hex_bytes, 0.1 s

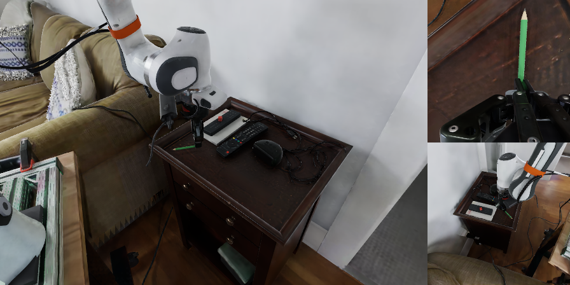R -68 489 578, -2 100 -2, -19 1 98, 5. Camera 522, -2 64 77, 100 3 0

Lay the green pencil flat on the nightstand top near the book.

7F4807824800800800FFF
